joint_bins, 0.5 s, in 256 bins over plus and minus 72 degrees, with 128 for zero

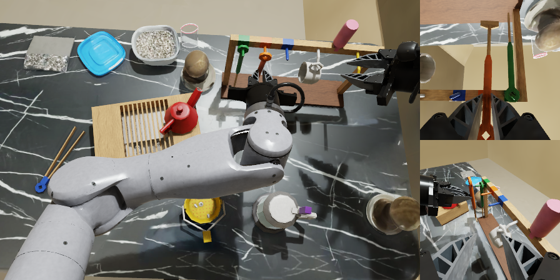R joints 13 -19 -26 -72 68 6 60, 509 -301 292, 40 71 -57, 87 -50 0, 32. L joints 37 -88 -14 -86 103 -14 -77, 534 -129 232, 90 -9 -43, 9 100 -2, 10. Camera 164 3 854, 30 -3 -95, 3 -100 4

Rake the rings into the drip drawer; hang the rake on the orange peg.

128 128 128 128 128 128 128 99 129 122 129 137 131 132 128 0
